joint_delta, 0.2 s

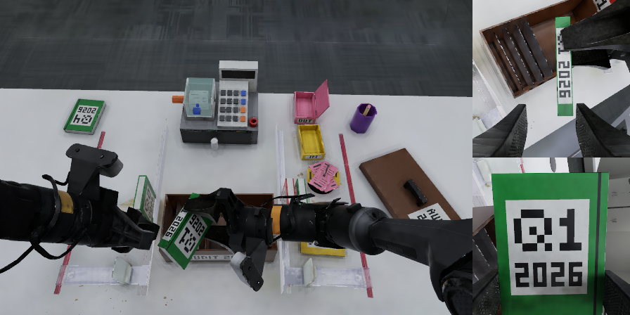R joints 30 99 -33 -64 -53 -52, 226 20 158, 25 90 -35, 22 30 93, 74. L joints -32 62 -52 -20 58 -6, 187 101 234, 23 -44 -87, -42 -85 32, 37. Camera 13 -38 692, 54 0 -84, 0 -100 0

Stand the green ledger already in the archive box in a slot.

R498497496503495506490 L486525485485494494499
